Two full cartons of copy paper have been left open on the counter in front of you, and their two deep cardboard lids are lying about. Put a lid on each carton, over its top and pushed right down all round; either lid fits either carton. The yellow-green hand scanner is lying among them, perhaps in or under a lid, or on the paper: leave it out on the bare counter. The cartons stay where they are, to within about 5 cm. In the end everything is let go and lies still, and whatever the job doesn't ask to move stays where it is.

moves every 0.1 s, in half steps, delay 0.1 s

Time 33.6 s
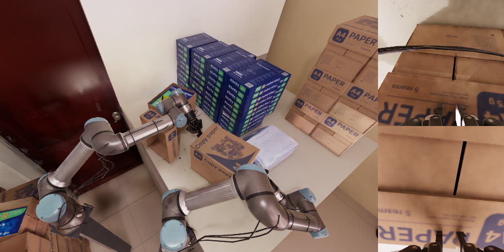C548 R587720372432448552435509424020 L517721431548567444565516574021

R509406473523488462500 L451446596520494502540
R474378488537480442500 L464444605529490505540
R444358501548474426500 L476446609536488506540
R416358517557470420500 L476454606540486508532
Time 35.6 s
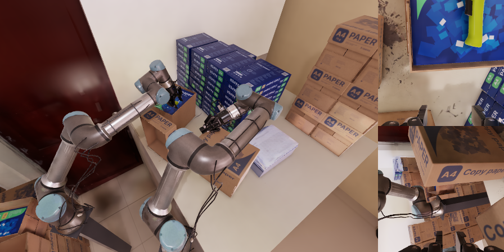C548 R511691415419549468548587511020 L481693479533594513551471581060

R374674585563438480500 L414444577539490518500
R404672562553448486500 L423452566534492517500
R429660541543456490500 L434458553530492514500
R454616524529470494500 L454472536520494509500
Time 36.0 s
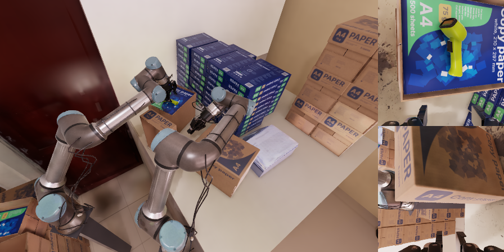C548 R497710424432564464548576543020 L471687487525593528551462578060

R472574512517482497500 L471482522513496506500
R484542505509490499500 L484490512507498503500
R492520503504494500500 L493496507
R496510500 L495498503
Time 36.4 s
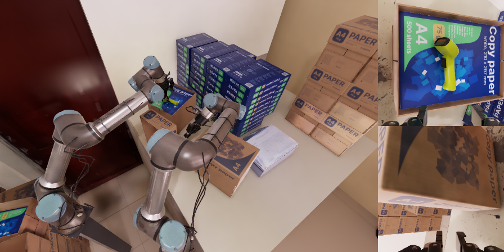C548 R494719426435567464546572552020 L468685490522592534550460577060

R497506499
R497504499
hold
hold
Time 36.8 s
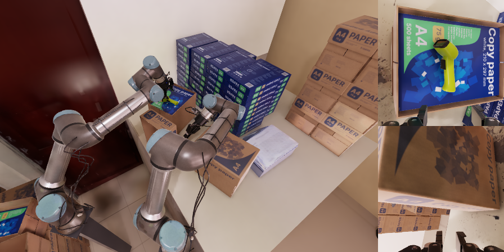C548 R494720426436567463545572553020 L467685490522591534550460576060

hold
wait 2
L500512512498500501486
L498524527498498501486
L497552549495496503486
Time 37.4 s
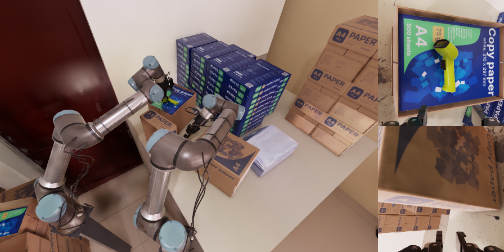C548 R493720426436567463545572553020 L467685491522591534550459576060

L495578569493494504490
L500602575491492505492
L502618579490492506500
L507622569490492506500
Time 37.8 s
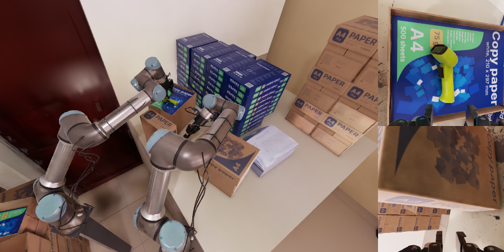C548 R493720426436567463545572552020 L467694499520593532549462579046

L511620559490492506500
L512608546491494505500
L513598537493496504500
L510580527
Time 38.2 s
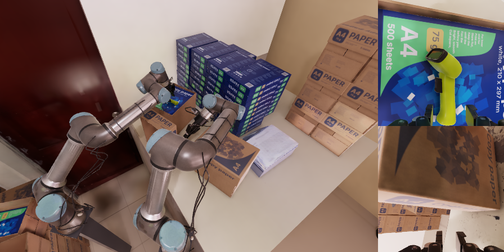C548 R494720426436567463545572552020 L468707505517594529548467581046

L510566520
L507546515498498501460
L505530509500498500460
L503520505500498500460
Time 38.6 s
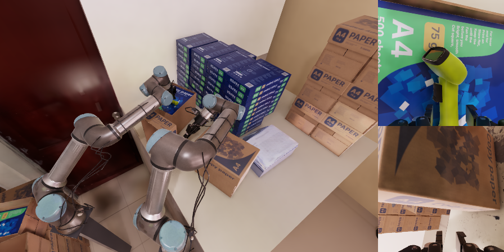C548 R494720426436567463545572552020 L469714508516595528547468582046

L502512503
L501510502500500500461
L500508500500500500470
L500508500500500500470
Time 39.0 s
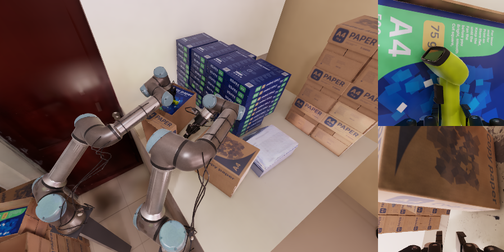C548 R494720426436567463545572553020 L469714508517594528547467582031

L500508500498500501470
L500508500
L500508500
L500508500
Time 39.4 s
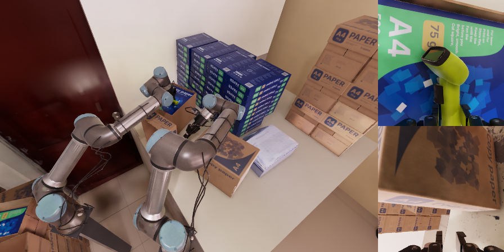C548 R494720426436567463545572553020 L469714508517594528547467582031

L499508498
L499508498
L499508498
L499508498
L499508498
L499508498
L499508498
L499508498
L499508498
L499508498
L499508498
L499508498
L499508498
L499508498
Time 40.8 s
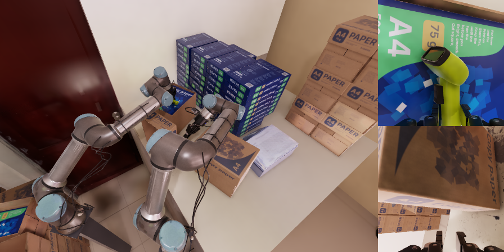C548 R494720426436567463545572553020 L469714508517594528547467582031

L498494497
L496480493
L495468489501500502490
L494456487503500498490
L495462489
L498468489
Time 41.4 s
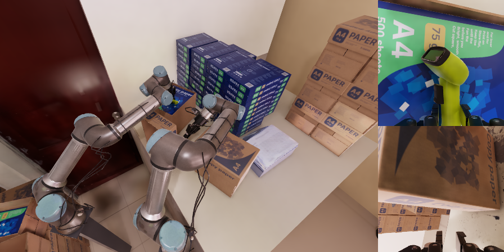C548 R494720426436567463545572553020 L468711507516594528547467582031

L500480493
L502488496
L503492498
L503494498
